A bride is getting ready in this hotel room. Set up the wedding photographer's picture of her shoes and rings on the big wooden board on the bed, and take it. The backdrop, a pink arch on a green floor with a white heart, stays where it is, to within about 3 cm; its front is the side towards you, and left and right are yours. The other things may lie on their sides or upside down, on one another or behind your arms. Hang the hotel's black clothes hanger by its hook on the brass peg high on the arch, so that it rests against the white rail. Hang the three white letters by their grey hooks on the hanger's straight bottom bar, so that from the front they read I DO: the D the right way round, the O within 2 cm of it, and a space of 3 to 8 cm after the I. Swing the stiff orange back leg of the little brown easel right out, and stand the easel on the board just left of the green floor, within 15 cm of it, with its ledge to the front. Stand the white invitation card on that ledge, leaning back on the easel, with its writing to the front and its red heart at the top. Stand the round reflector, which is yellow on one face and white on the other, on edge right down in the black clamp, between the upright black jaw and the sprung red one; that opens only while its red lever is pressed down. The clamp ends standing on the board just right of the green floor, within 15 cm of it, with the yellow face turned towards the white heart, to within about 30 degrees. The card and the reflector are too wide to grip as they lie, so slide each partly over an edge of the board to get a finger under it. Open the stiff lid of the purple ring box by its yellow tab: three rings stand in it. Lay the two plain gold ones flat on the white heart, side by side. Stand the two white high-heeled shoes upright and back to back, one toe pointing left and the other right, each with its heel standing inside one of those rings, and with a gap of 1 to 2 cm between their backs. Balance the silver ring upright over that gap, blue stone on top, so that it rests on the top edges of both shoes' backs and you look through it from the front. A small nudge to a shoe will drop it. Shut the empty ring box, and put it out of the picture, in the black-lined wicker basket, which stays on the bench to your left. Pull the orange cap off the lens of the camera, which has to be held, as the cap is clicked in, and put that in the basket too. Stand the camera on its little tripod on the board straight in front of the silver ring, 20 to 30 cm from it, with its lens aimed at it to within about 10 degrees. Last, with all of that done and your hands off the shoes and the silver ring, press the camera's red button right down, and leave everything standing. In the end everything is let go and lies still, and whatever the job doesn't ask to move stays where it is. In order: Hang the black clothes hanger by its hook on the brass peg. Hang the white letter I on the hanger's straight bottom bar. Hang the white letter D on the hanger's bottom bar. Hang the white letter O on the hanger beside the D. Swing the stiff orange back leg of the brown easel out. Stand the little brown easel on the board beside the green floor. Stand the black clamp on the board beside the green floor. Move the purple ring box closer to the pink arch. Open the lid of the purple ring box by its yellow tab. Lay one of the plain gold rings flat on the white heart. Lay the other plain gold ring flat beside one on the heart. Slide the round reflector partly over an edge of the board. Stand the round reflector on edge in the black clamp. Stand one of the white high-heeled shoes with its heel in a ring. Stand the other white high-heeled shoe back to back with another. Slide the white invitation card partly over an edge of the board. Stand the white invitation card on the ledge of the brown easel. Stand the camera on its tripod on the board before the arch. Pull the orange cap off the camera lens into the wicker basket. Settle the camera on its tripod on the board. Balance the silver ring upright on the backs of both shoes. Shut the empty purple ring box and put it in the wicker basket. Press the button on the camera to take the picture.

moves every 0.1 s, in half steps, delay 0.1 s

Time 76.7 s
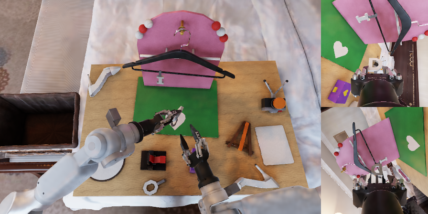C566 R516687311465506594460589479071e616637254 L509686324573545552539411522047e386690243

hold
hold
hold
R491502524503498502500
R485506547503498505500
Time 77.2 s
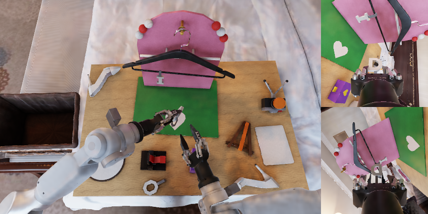C566 R515688311465506594459589479071e617638252 L509686324573545552539411522047e386690243

R491504537
R492502532503498502500e501514498
R488504534e501516498
R496504537
R494504531502500501500
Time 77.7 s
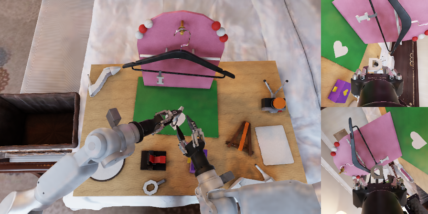C566 R513689321464503593457588480071e616640253 L509686324573545552539411522047e386690243

R493502522
R494500518
R493500515
R495500516e500512500
R495500516e500512500
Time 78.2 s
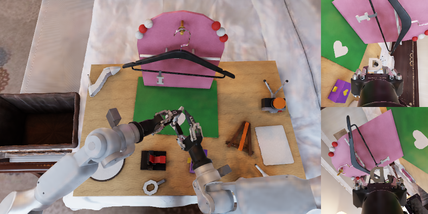C566 R511689325463503593457588480071e614640255 L509686324573545552539411522047e386690243

R498502516
R497502513
R495500506502500501464
R499500502502500501464
R499500502500500500474
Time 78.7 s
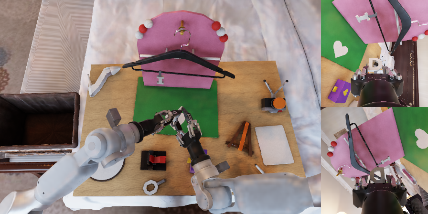C566 R510689328464502593457588481056e614642256 L509686324573545552539411522047e386690243

R499500502500500500486
R499500502500500500486
R500500500500500500486
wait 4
L500500500500498500516
L500500500500498500516
L501502498500500500514
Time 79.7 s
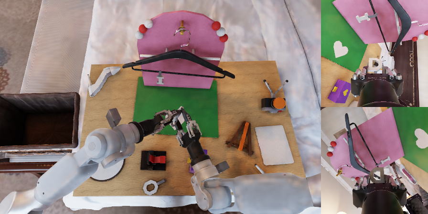C566 R510689328463502593457588481052e614642256 L509686324573545552540411522048e386690243

L503502500500500500514
L503502500500500500514
L494496495500500500514
L486492489500500500514
L472482480500500500514
R508502506 L463474473500500500514
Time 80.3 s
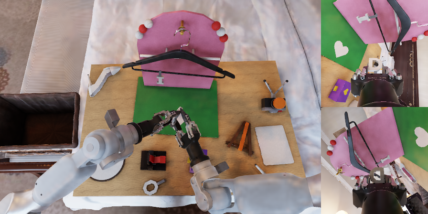C566 R509688327462502592456588480052e614642256 L507685322573545552539411523048e385689241

R517506511 L460470473502500501513e476490463
R503500502500500500489 L464474481e486500466
R502500501500500500489 L473478486
R500502500500500500489 L476484489
L484490495
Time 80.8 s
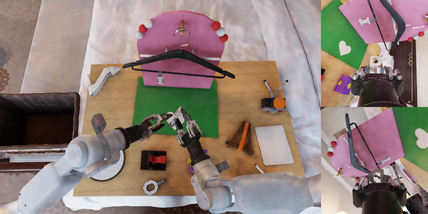C566 R510689328463502593457588481047e614642255 L499680316573545552539411523062e379686234

L488490496e510518485
L488488496e514526486
L488486496
L488488496
L487492494
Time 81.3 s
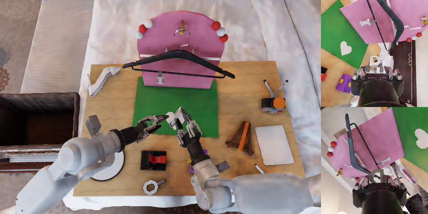C566 R511689328464502593457588481047e614642255 L496678315573545552539411523062e380688231

L487492494e514522486
L490494497e517524491
L496492502
L498496503
L498496503
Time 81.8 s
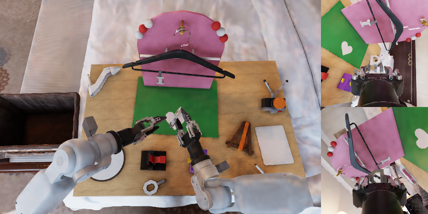C566 R510689328463502593457588481047e614642255 L495677313573545552539411523062e381690229

L498496503
L498496503
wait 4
R501500506495504506490 L483500505503502505500
R501500511491510511490 L468500508507504513500
R501496518486516517490 L446506516510504523500
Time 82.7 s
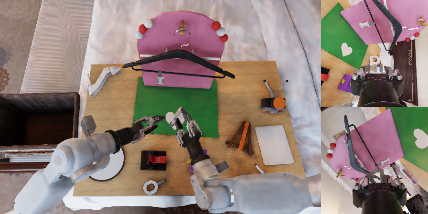C566 R511690329466503594454586480047e614643256 L493676314572546552542412520062e380689229

R498498522481518521490 L435508520512504527500e484480495
R495496522483516522490 L429512522513504526500e486486486
R495498522485516522490 L431516522513504523500
R499500517489512514490 L445516518506502518500
R498500519489512514490 L448520517506502518500
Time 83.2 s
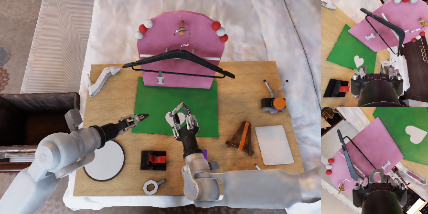C566 R511690334479513597437574476047e610650258 L477679318563555554561422508062e375683226

R503502522486516517490 L441528517509504520500
R499500520488512516490 L448526515508504516500e474464469
R498502522486512517490 L448530515506504518500e471456469
R502506527484516520490 L439540516509504525500
R498502522490512515490 L458532510508502516500
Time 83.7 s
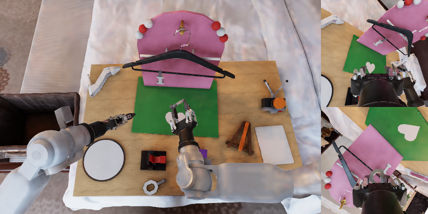C566 R512692339488523597424560476047e607654260 L464685322555561557575434499062e370676220

R500504523488514516490 L468526508506502512500e477460477
R502512527481518521490 L465528508506504515500e472444478
R500506536483520525490 L472524506501502511500
R500512536481522523490 L493512499
R501514534481522523490 Le482456496
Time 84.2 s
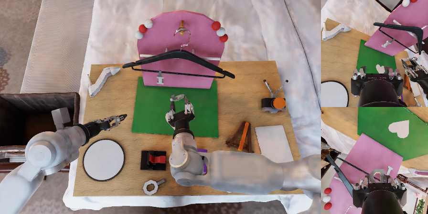C566 R512696345498537593411543481047e601659263 L457691324549564559582442494062e366669215

R501512534481520523490 Le478444495
R504516534480520525490 L497504498
R503514535480522525490 L500504497
R501516531481522523490 Le488462498
R500514528484518520490 Le484450498
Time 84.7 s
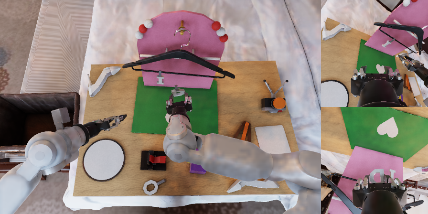C566 R513701353505554584402520494047e595662266 L457691324550564559581442495062e364663215

R501510518489512514490e490482513
R502508517490510513490e494472513
R500504516491510511490
R502504517491510511490 Le490464500
R500504513493508509490 Le490462500
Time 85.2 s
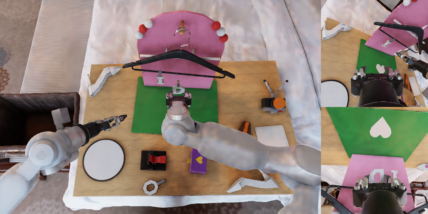C566 R513704357507563577400507503047e592660269 L457691324550564558581442495062e363658215

R501506511493508509490e497472510
R498508509491508511490e497466513
R503498515495508509490
R500498510499504504490
R498498503e499490504 Le496482499
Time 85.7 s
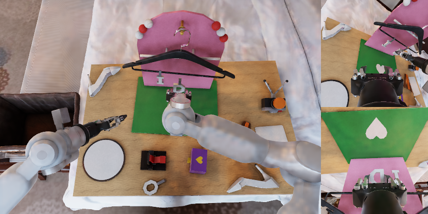C566 R513706359507568573401499510047e590656271 L457691324550564558581442495062e362655215

Re500490503 Le497486500
hold
hold
hold
hold
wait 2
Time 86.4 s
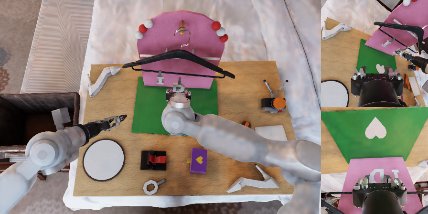C566 R513706359507568573401499510047e590655271 L457691324550564558581442495062e361653215

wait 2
R503504512496502499490
R504506527494504498490
R505502539496506499490
R501500537e482464516
R502500527e489458514
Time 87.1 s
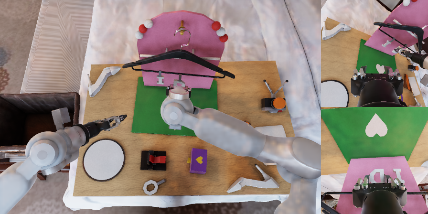C566 R513708364509571570401500513047e588654273 L457691324550564558581442495062e361653215

R507498523
R502504520
R499506514
R498508509e492482507
R498512503e495480506
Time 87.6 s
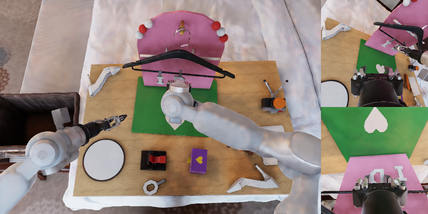C566 R514708369509571570401500513047e586649275 L457691324550564558581442495062e361653215

R500510503
R500512500
R498514499
R498510499e495492503
R498506499e495490503
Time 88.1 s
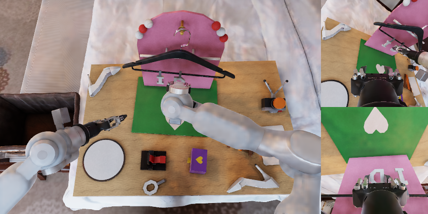C566 R514711369509571570401500513047e586647275 L457691324550564558581442495062e361653215

hold
hold
hold
R497500500498500499514
R500500500498500499509
